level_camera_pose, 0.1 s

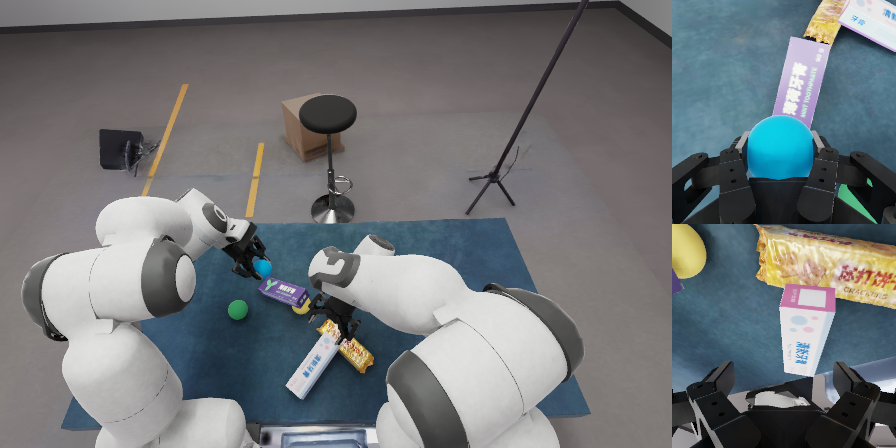R -57 930 353, -45 83 -33, 78 18 -60, 85. L -260 935 560, 51 84 -19, -29 -4 -96, 48. Camera 1069, -2 79 62, 100 3 0
R486733338455583467578518440085 L435734390551584481471496404048

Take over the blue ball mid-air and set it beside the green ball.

R485735336462587467578511439085 L428738391535592484456501410008
